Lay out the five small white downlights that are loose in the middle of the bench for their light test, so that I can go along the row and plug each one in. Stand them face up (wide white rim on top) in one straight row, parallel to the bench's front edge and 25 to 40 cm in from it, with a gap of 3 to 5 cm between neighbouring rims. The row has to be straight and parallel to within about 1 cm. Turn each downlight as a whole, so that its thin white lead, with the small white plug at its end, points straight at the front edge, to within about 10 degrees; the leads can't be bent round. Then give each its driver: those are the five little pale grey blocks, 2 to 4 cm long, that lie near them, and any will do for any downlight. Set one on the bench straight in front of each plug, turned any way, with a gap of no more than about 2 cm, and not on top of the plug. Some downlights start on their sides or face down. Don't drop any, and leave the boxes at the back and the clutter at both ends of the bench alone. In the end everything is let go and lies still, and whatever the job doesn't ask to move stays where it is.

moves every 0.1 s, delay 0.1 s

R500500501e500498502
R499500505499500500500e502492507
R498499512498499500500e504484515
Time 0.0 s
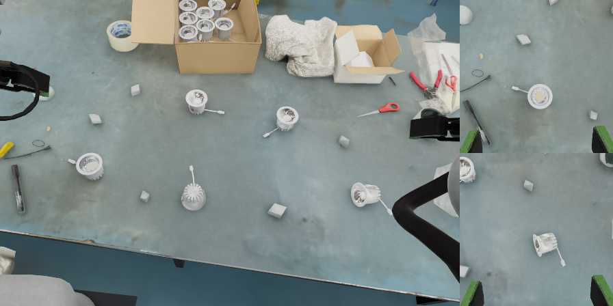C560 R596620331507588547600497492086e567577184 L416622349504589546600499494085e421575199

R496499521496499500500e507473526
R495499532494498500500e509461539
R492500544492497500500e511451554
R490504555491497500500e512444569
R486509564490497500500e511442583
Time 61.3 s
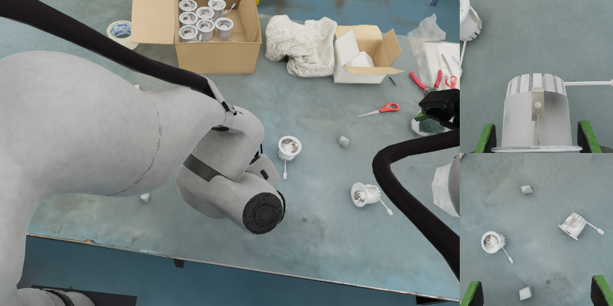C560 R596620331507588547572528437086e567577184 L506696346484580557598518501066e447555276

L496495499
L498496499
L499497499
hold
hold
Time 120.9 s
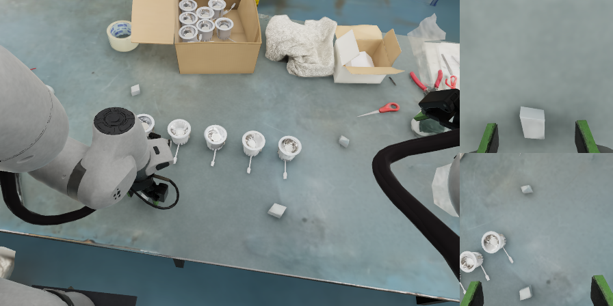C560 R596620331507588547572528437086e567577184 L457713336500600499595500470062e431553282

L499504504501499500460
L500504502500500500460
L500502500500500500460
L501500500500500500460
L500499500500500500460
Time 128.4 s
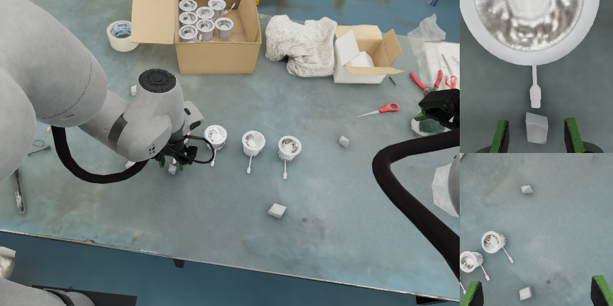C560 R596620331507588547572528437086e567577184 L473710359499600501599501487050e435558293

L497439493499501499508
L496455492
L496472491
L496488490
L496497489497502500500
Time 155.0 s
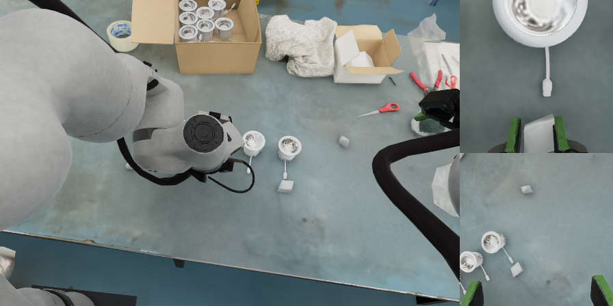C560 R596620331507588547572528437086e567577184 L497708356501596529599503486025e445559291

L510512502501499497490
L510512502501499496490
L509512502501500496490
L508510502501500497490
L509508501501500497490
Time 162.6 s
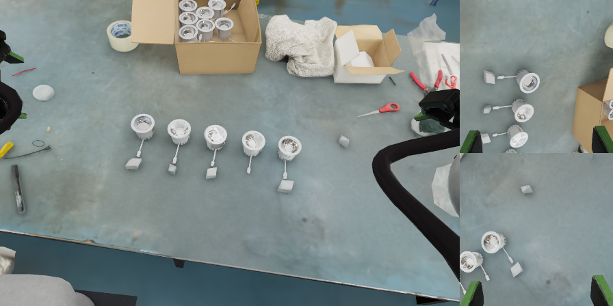C560 R596620331507588547572528437086e567577184 L416622349504589546489455589085e421576199

L500498502
L500498502
L500498502
L500499502
L500499502
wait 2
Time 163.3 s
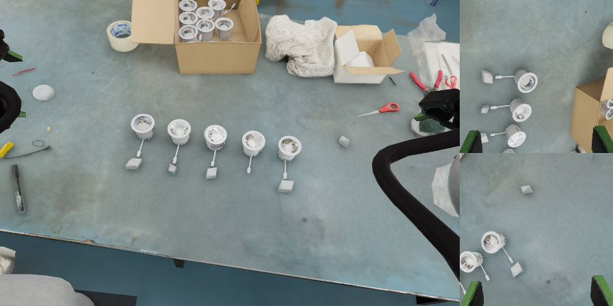C560 R596620331507588547572528437086e567577184 L416622349505588546489454588085e421576199

R500500501e500499501
R501501505499500500500e500493507
R502503511497499499500e501483515
R504505520495497498500e502472528
R506509530493496497500e503459542
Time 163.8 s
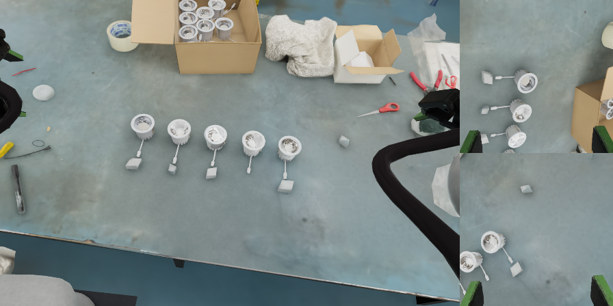C560 R596620331507588546572528437086e567576186 L416622349504588546490454588085e421576199

R507513541491494497500e504450558
R509519551489492496500e505444573
R509527559487490496500e507442587
R508535566486489496500e508444599
R507544570486489497500e509450609
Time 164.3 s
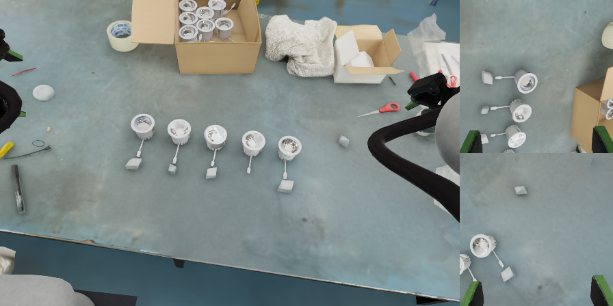C560 R599626343508593537577518439086e569562202 L416622349504588546489454588085e421576199

R506554573486488498500e510460616
R505563573486487499500e511471621
R503571571486487500500e511482623
R502577568486487501500e512495621
R500582563487488501500e512506617
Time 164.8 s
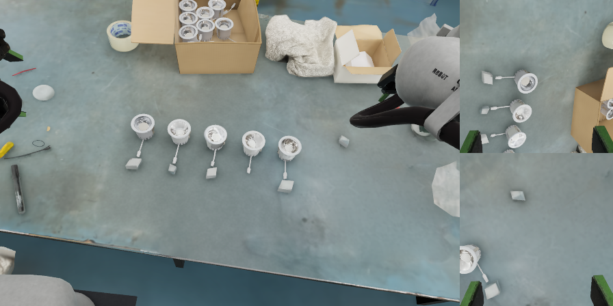C560 R601646364507598520585505448086e574550238 L416622349504589546489454588085e421576199

R499585557488488502500e512516610
R498585550490489502500e511523600
R497581542491490503500e510528589
R497573535493491503500e510530575
R497562529494492504500e508529561
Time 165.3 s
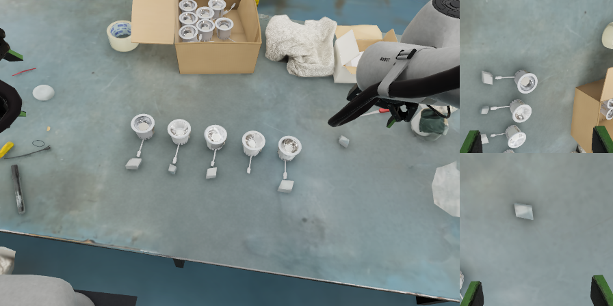C560 R600678379504600504591498459086e579554273 L416622349504589546489454588085e421575199

R497548523496493504500e507525546
R498531518499495503500e505518531
R499515514501497502500e504510516
R500504510502498502500
R500497507502499502500
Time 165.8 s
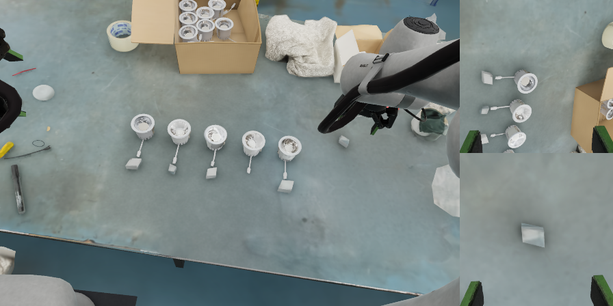C560 R599694384502600498594498465086e581562289 L416622349504589546489454588085e421575199

R501496506
R501497504
R500498503
R500498502
R500499502
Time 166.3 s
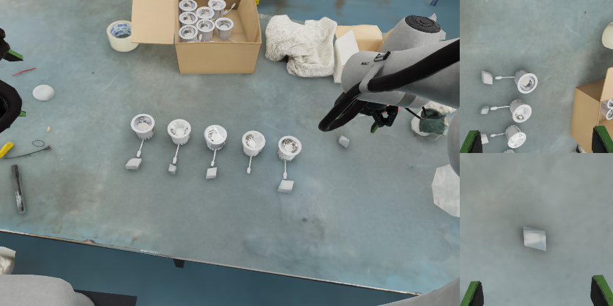C560 R600694385501600499594499465086e582562289 L416622349504589546489454588085e421575199

hold
hold
hold
hold
hold
R500511499500500500476
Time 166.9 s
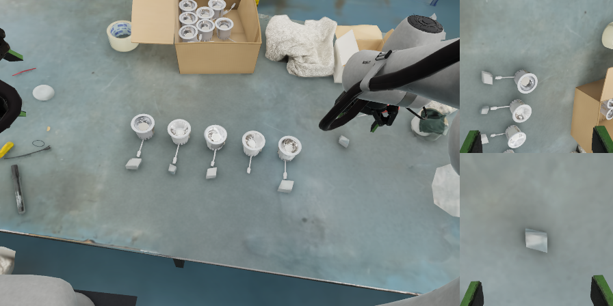C560 R600693386500600500594500466086e582563290 L416622349504589546489454588085e421575199

R501522500500501500476
R501532500500502500479
R501540499500502500489
R501542499
R501542499
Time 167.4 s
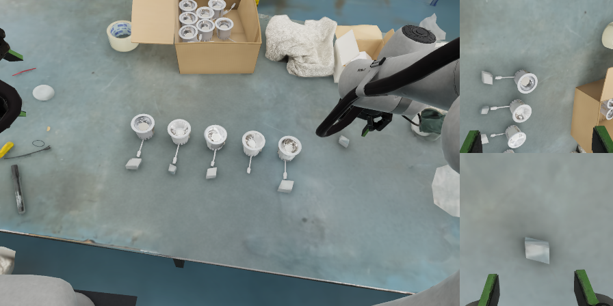C560 R600701386500600500594500465062e583565293 L416622349504589546489454588085e421575199

R501539499
R501536500
R501524500
R501514501
R501506502
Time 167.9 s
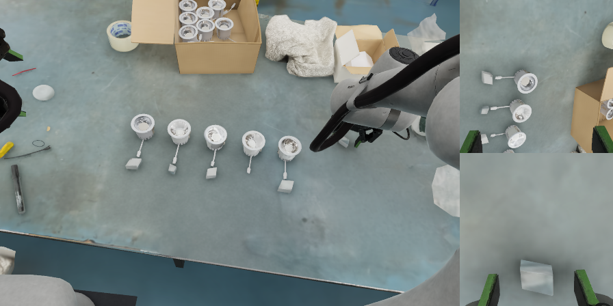C560 R600714385500600500594500465062e584570299 L416622349504589546489454588085e421575199

R501501503
R500501503
R500501502
R500502501499502499460
R500503500499502499460
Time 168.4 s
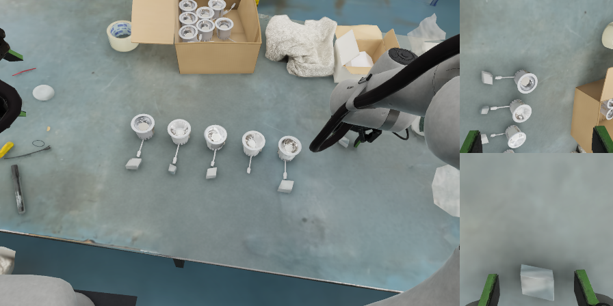C560 R600714386500600501594500465061e584571300 L416622349504589546489454588085e421575199

R500503499499501499460
R500502499499500499460
R500500499499500499460
R501499500499500499470
R501499499499500499474
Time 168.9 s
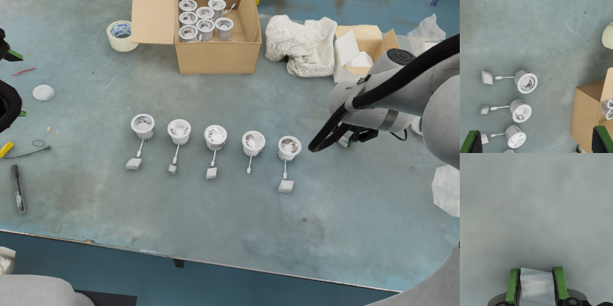C560 R599715386500600500593500463027e584572301 L416622349504589546489454588085e421575199

R502499499499500500474
R502487498499500500474
R502474498
R501463498
R500455497
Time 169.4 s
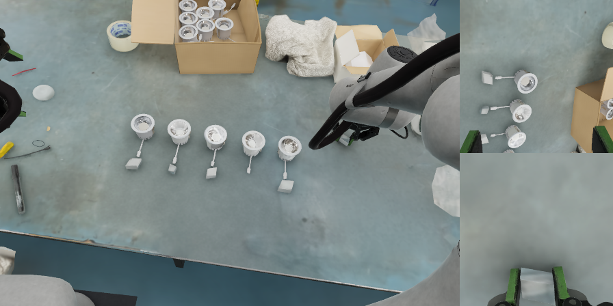C560 R600713387500600500593500463027e584571300 L416622349504589546489454588085e421575199

R499451495
R499451493
R499464492
R499477492
R499489492
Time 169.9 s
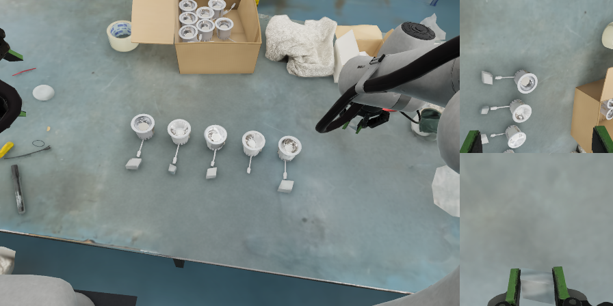C560 R600698388500600500593500463027e583565294 L416622349504589546489454588085e421575199

R499496491
R499498491
R499498492
R499497493
R500496495
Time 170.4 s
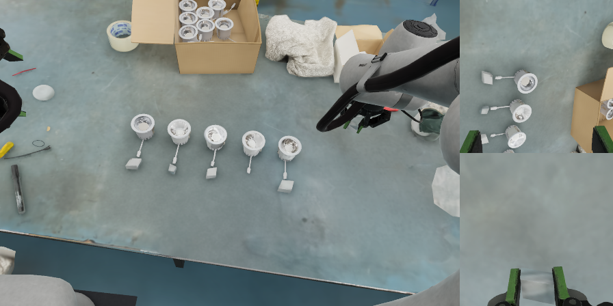C560 R600698387500600499593500463027e582564292 L416622349504589546489454588085e421575199

R500496496
R500497498
hold
hold
hold
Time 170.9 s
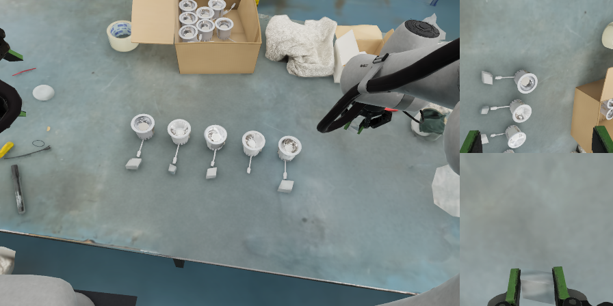C560 R600696386500600500593500463027e582563291 L416622349504589546489454588085e421575199

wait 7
R487501494500498500490
R474501488500497500490
R462501482500496500490
R456498478501496500490
R455496476502497499490
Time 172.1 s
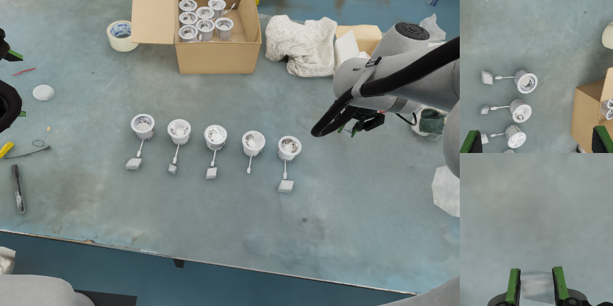C560 R593698383499600497594500466027e581563290 L416622349504589546489454588085e421575199

R456494476503497499490
R457494476503497499490
R457495476503497500490
R458495476503497500490
R458496477504497500490
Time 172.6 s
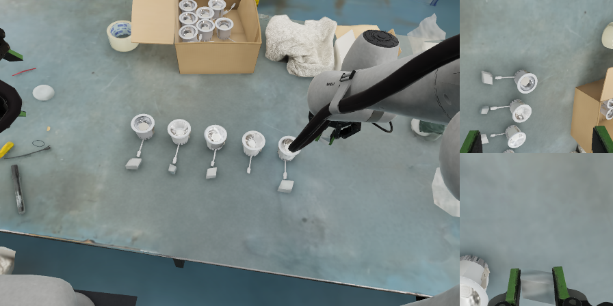C560 R576697375500600497596499471027e576559285 L416622349504589546489454588085e421575199

R458496477504497500490
R458496477504497500490
R458496477503497500490
R458496477503497500490
R458496478503498500490
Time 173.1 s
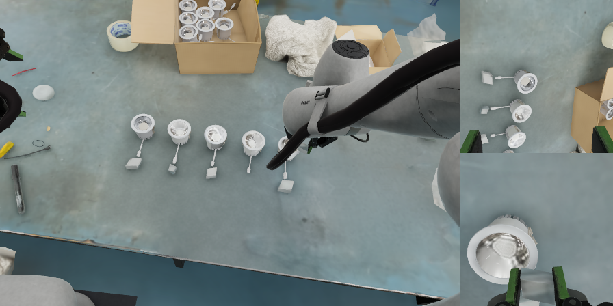C560 R560697367500600497597499477027e572557280 L416622349504589546489454588085e421575199

R458496478503498500490
R458496478503497500490
R458496478503497500490
R458497479504497500490
R458497479504497500490
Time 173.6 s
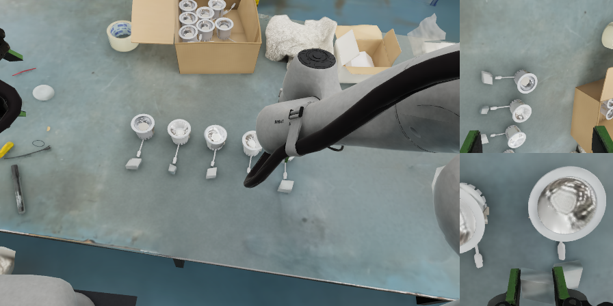C560 R543697360501600497598499482027e568556277 L416622349504589546489454588085e421575199

R459501479503498501490
R460506480503498501490
R467515484503498501490
R474523488503499501490
R483521494
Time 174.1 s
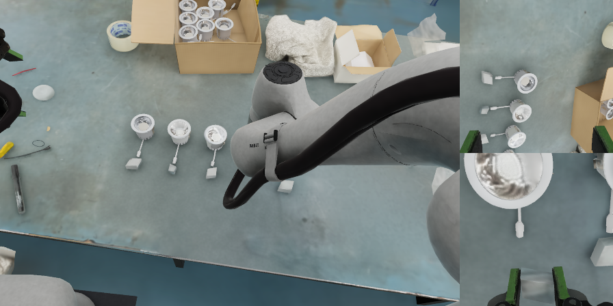C560 R529699352501600498599499486027e564555275 L416622349504589546489454588085e421575199

R489525498
R493525502
R494525503
R495522503
R496519504
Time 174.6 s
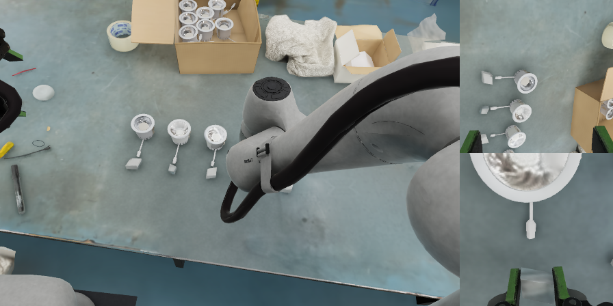C560 R526706350501600498599499487027e563558280 L416622349504589546489454588085e421575199

R496516505
R496514506
R496513506
R496513506
R496513507
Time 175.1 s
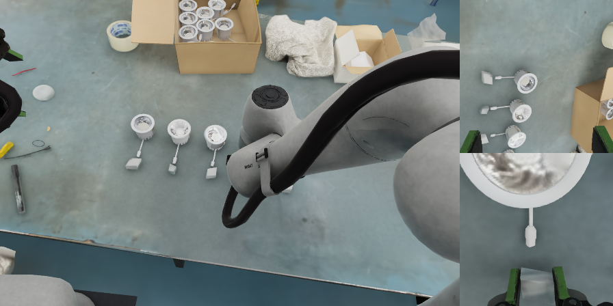C560 R526711349501600498599499487027e562560284 L416622349504589546489454588085e421575199

R496512507
R496509507
R496507507
R495504507
R495503507
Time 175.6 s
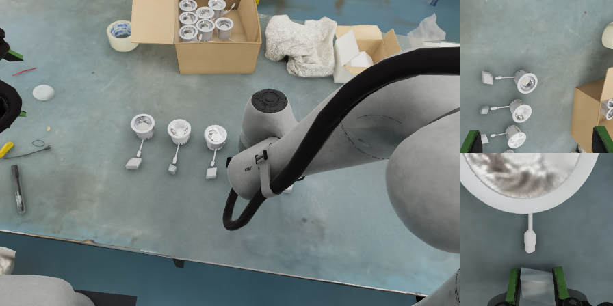C560 R526714349501600498599499487027e562561286 L416622349504589546489454588085e421575199

R496503507
R496503507
R497503506
R498503504
R499502502
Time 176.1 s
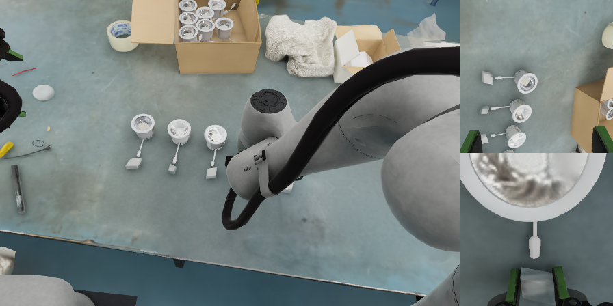C560 R525714351500600500599500486027e561561286 L416622349504589546489454588085e421575199

hold
hold
hold
hold
R500499499500500500524
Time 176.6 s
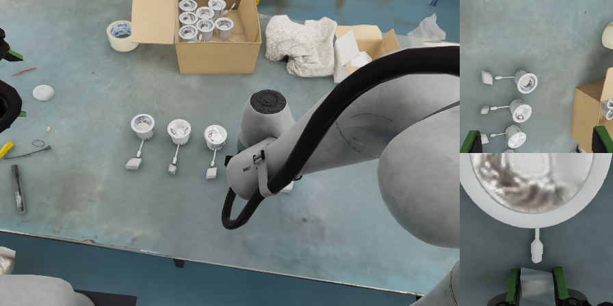C560 R525715351500600500599500486027e561562287 L416622349504589546489454588085e421575199

R500499499500500500524
R500499499500500500524
R500499499500500500516
R500497499500500500507
R500496499
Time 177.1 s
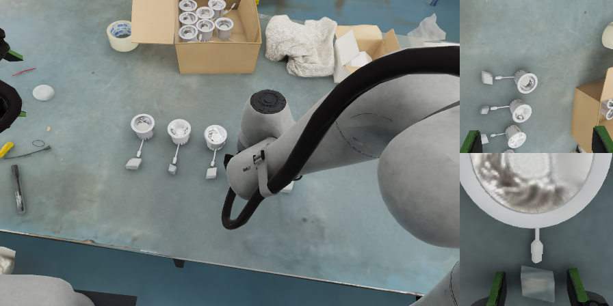C560 R525715351500600500599500486051e561562287 L416622349504589546489454588085e421575199

R500485499
R500474499
R501460499500500500535
R501449496499500499535
R502442493498499500533
R503440492497499500524
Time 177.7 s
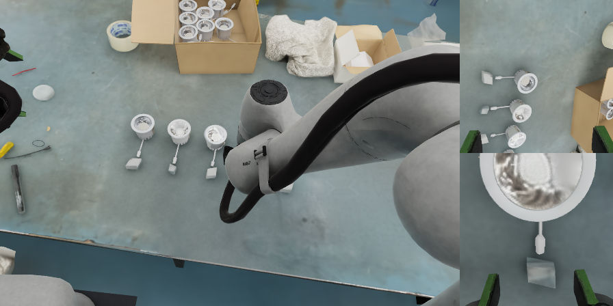C560 R524706353501600502599500485066e562559281 L416622349504589546489454588085e421575199

R504456491497499500515
R504473490497498500506
R504488490497498501500
R503497489496498501500
R503500489496499501500
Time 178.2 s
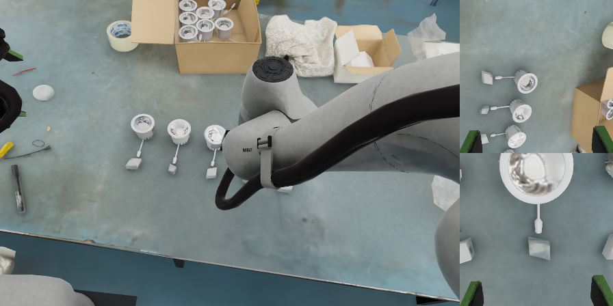C560 R524693354501600503599499485086e564554271 L416622349504589546489454588085e421575199

R503499490496499501500
R502498492
R502497495
R501497497
R501498498
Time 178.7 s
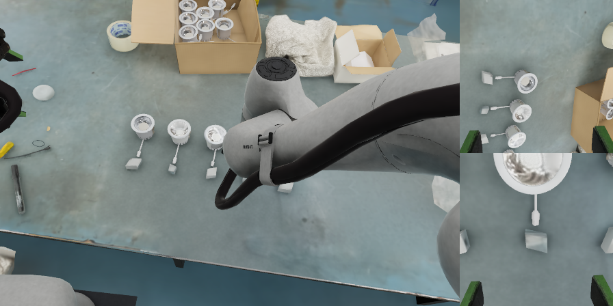C560 R525693352500600499599500486086e564554271 L416622349504589546489454588085e421575199

hold
hold
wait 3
R503497503501501500500e501499498
R512487507503503500500e504496489
R526472514505506499500e509492476
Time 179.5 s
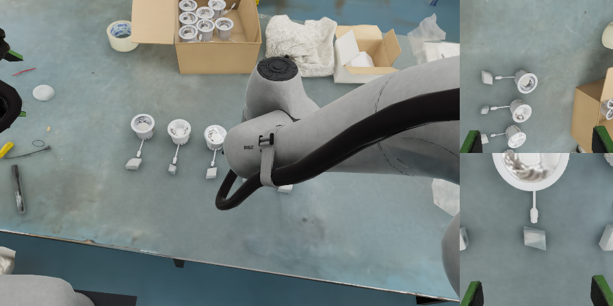C560 R525692351500600500599500486086e565553269 L416622349504589546489454588085e421575199

R544454518508511499500e515489459
R561436519510515498500e519487440
R574422515513518498500e521488423
R583412506515521499500e521493408
R588408495516523500500e520500397
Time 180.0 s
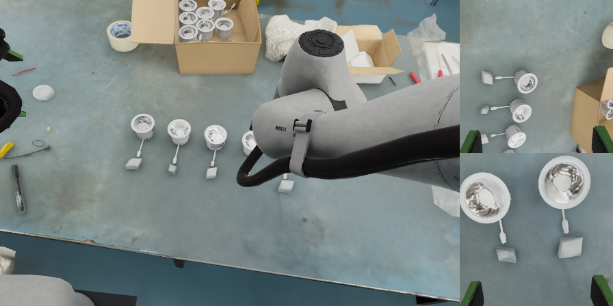C560 R543674359502600510596501471086e569550254 L416622349504589546489454588085e421575199

R589408482517525502500e516510390
R587411470517526503500e512521387
R581418460517526505500e507532388
R572427453517525506500e502542393
R563438450517523506500e498550401
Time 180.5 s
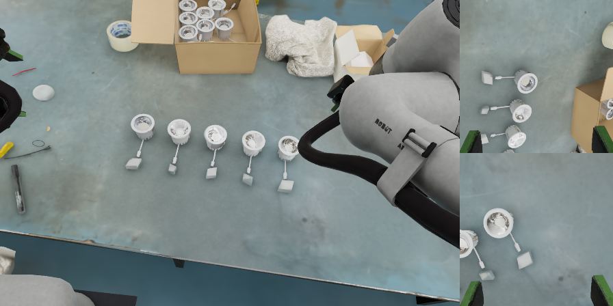C560 R576641352505596528583512445086e572554219 L416622349504589546489454588085e421575199

R552449450516520506500e494554413
R543460453514517506500e493555426
R534470459512515506500e493551440
R525479468510512505500e495542456
R517487479507509503500e498530471
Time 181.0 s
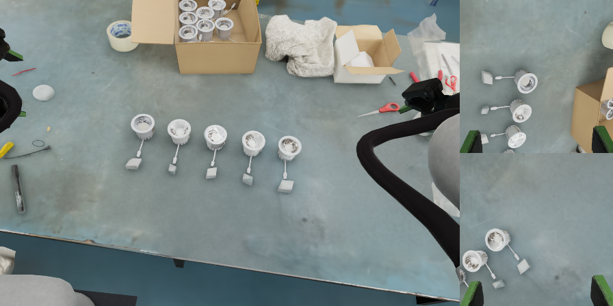C560 R592622335505590543568529433086e568571190 L416622349504589546489454588085e421575199

R511494489504506501500e501517485
R508499496501504500500
R507501500500503500500
R508501502499503500500
R508500502499503500500
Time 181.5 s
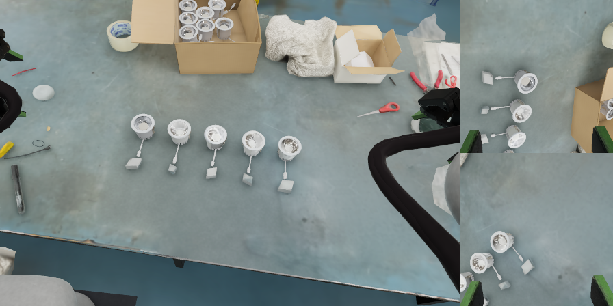C560 R594620330505588548565534432086e566579183 L416622349504589546489454588085e421575199

R508500503499503500500
R506500503
R503499503
R501499504
R499498504
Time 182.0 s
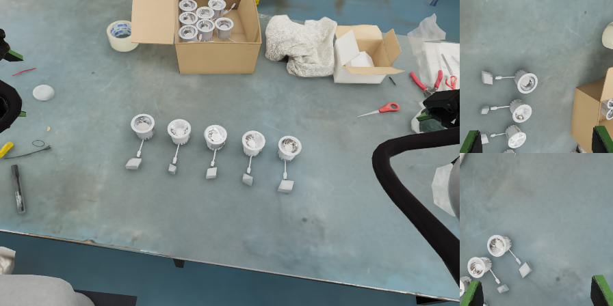C560 R596621330507588547563533430086e566578183 L416622349504589546489454588085e421575199

R499497504
R499498503
R500498502
R500499500
hold
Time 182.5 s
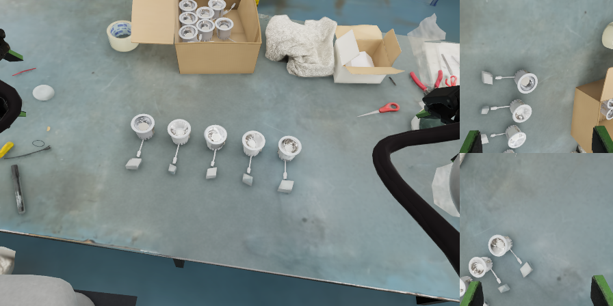C560 R596620331506588547563533430086e567577184 L416622349504589546489454588085e421575199

hold
hold
hold
hold
hold
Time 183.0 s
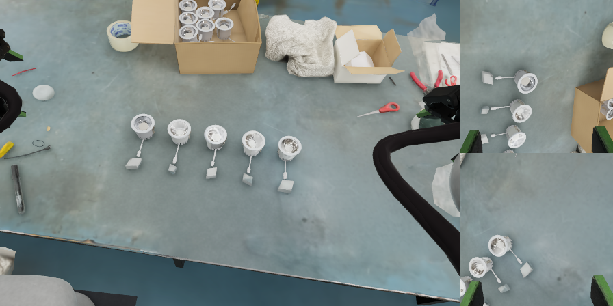C560 R596620331506588547563533430086e567577184 L416622349504589546489454588085e421575199

hold
hold
hold
hold
hold
